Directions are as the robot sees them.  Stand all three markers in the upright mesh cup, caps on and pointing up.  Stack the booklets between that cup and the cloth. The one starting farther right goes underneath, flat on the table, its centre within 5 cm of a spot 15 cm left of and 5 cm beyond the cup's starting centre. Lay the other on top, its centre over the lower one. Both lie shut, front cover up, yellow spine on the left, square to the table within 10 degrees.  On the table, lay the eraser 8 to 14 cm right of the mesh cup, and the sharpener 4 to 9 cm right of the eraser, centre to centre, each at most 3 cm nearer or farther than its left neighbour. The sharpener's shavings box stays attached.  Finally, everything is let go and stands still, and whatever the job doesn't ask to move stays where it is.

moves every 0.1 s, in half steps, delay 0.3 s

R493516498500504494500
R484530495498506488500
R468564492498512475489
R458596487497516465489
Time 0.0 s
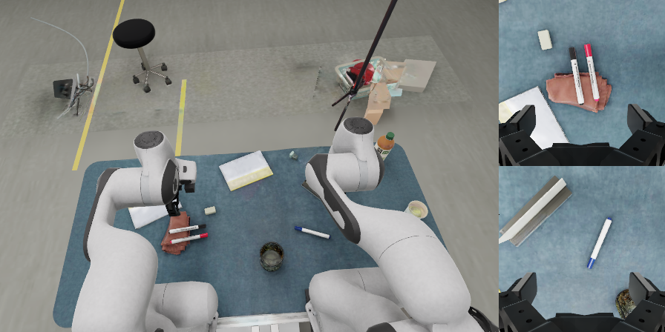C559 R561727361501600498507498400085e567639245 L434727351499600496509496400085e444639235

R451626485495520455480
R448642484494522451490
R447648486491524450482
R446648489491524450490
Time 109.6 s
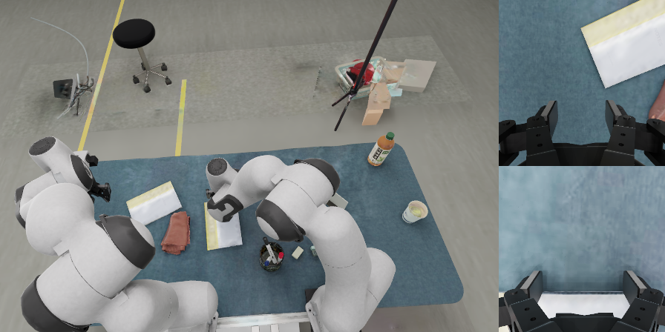C559 R465798388497599513599500516074e523656321 L359742360500600500599500511045e428632275

R526486464499512498500
R524486464499510498500
R523486463500510500500
R521488463500508500500
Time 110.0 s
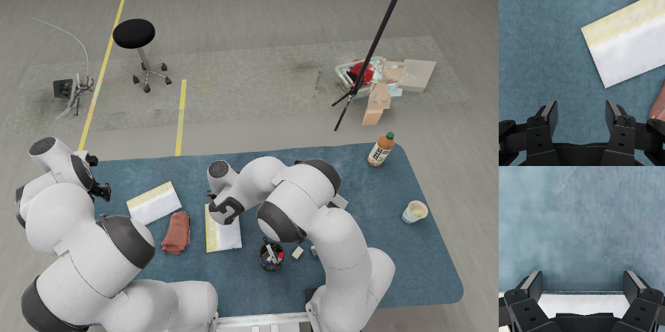C559 R466798386498599513599500514074e523655320 L359742360500600500599500511045e428632275

R523488463500508500500
R523488463501508497500
R522488465501508497500
R522488465502506499500
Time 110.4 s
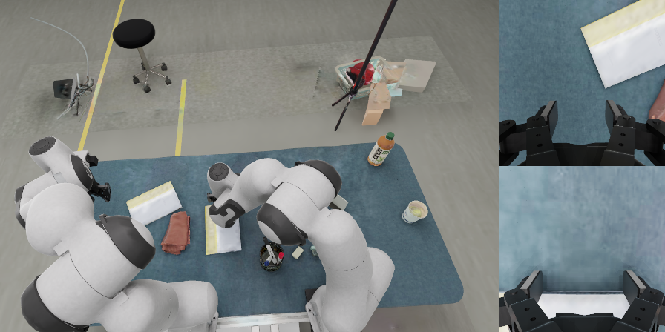C559 R466798383498599513599501513074e523654318 L359742360500600500599500511045e428632275

R521488463500506500500
R524488464500506500500
R524486464500506500500
R524486464500506500500
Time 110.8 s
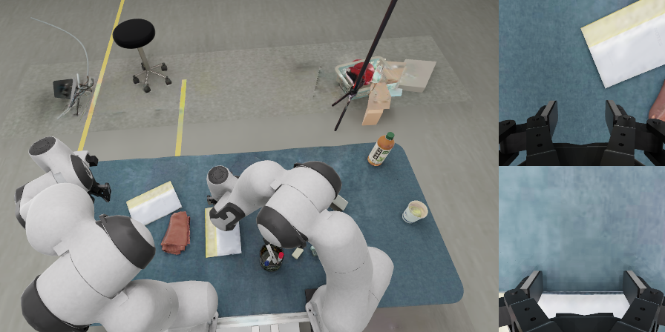C559 R466798380498599514599500512074e523653317 L359742360500600500599500511045e428632275

R522486465499506498500
R521488463499508498500
R521488463501508497500
R524488464502506499500
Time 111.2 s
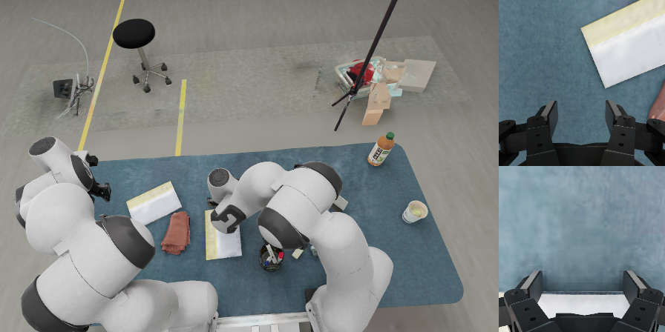C559 R467798378498599513599500513074e523652316 L359742360500600500599500511045e428632275

R524488464502506499500
R523488463500506500500
R524486466500506500500
R524486464500506500500
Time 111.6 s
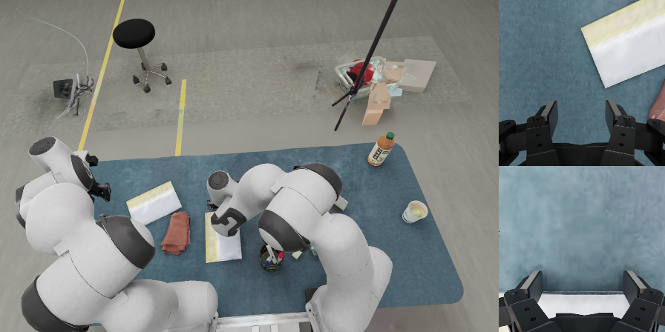C559 R467798375498599514599500512074e523652314 L359742360500600500599500511045e428632275

R524486464500506500500
R524486464499508498500
R524488464499508498500
R524488464501506497500
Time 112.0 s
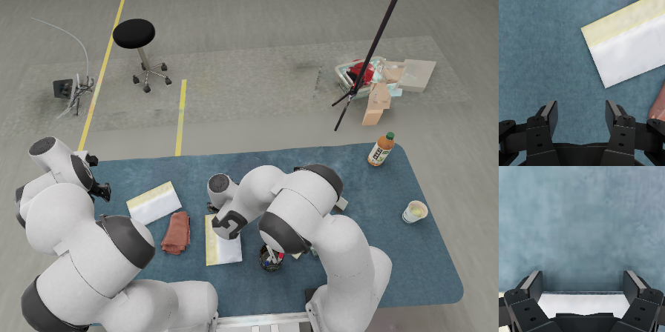C559 R467797373498599514599500512074e523651313 L359742360500600500599500511045e428632275

R523488467502506499500
R524488464500506500500
R524488464500506500500
R524486466500506500500
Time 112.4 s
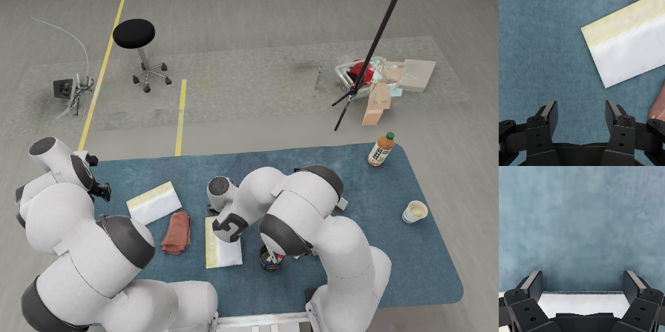C559 R468798370498599514599500512074e524650312 L359742360500600500599500511045e428632275

R522486471500506500500
R521486476500508500500
R521488482500508500500
R522488484500508500500
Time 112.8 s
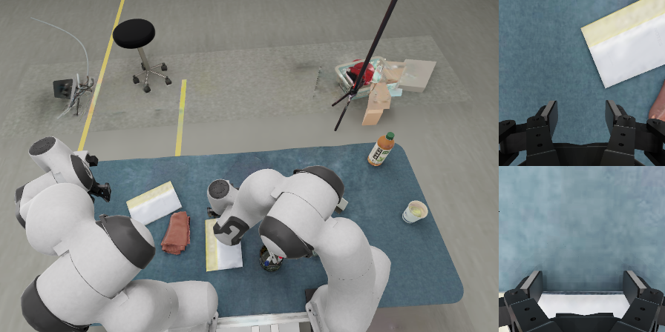C559 R468798367498599514599500513074e524650311 L359742360500600500599500511045e428632275

R522488484500506500500
R522488484500506500500
R518488485
R513490489
